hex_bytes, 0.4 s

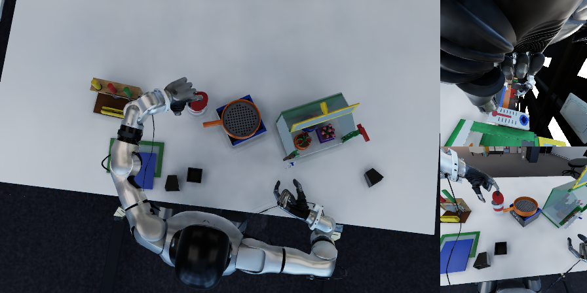R 198 1399 97, -10 -7 99, 99 -3 10, 38, tips -14 -71 135, -14 -122 132, 0 -81 80, 14 -82 76, 29 -85 72. L -95 1338 319, 7 99 -15, 81 3 59, 60, tips -12 56 137, -14 130 133, -1 80 80, 14 84 74, 31 84 74. Camera 1461, 0 99 15, 100 0 0

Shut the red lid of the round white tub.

8008008008008008008F88008008008008008008008008008008008008008008009037CC9397958BA740447800800800800800800800800800800800800800800800
